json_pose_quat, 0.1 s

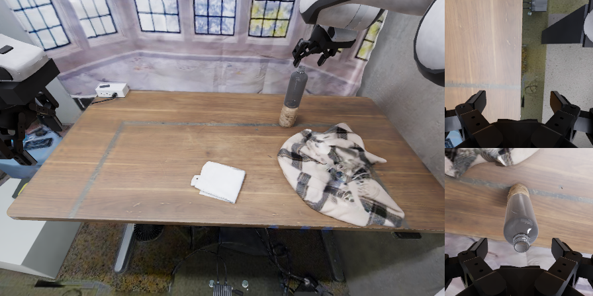R 764 -265 296, 31 7 -95, -18 98 1, 85. L 314 391 333, 1 2 -100, -100 1 -1, 85. Camera 27 38 637, 68 0 -73, 1 -100 1
{"right": {"position": [0.764, -0.265, 0.296], "rotation": [0.160, -0.088, 0.983, 0.019], "gripper": 0.085}, "left": {"position": [0.314, 0.391, 0.333], "rotation": [0.012, -0.704, 0.711, 0.003], "gripper": 0.085}}

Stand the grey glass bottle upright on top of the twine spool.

{"right": {"position": [0.742, -0.270, 0.317], "rotation": [0.158, -0.088, 0.983, 0.016]}}
